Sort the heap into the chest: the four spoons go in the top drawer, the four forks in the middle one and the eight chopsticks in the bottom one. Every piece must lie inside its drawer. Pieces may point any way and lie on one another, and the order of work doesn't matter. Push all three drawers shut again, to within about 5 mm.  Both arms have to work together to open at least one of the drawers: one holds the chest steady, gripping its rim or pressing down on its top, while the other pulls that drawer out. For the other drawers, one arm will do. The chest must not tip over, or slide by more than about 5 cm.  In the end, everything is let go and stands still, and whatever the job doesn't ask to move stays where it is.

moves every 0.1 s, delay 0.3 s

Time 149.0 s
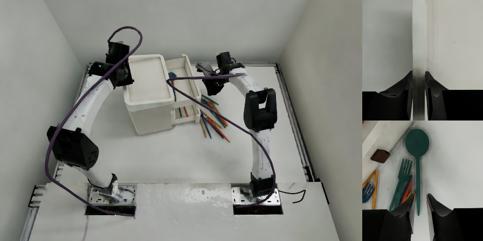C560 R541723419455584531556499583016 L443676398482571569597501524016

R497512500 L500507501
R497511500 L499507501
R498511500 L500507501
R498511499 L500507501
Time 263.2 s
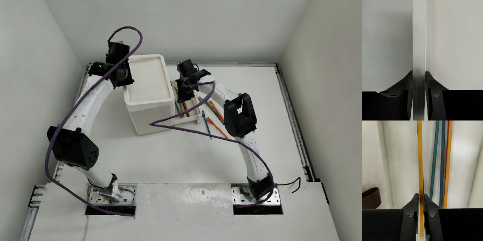C560 R502724407464586535593529524004 L443676398482570569597501524016

R498517506503501498497 L500506501
R499516505503501498497 L500506501
R500515504502501498514 L500506501
R501513503502501498513 L501506501
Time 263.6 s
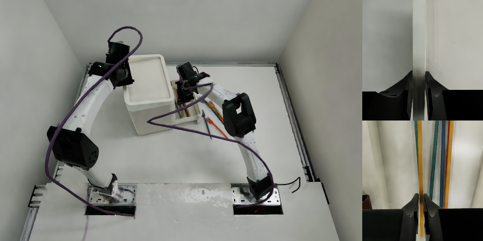C560 R501727407464586536593530523004 L443676398482570569597501524016

R501511504502502498511 L501506501
R501510504502501498500 L501506501
R501510504502501498500 L501506501
R501509504502501498500 L501506501
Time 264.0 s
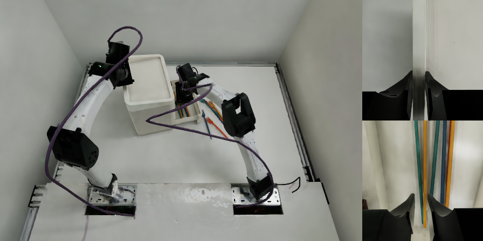C560 R501729407463586536593530524016 L443676398482570569597501524016

R501510504502501498500 L500506501
R501510503502501498500 L500506501
R501509504502501498500 L500506501
R501510503502501498500 L501506501
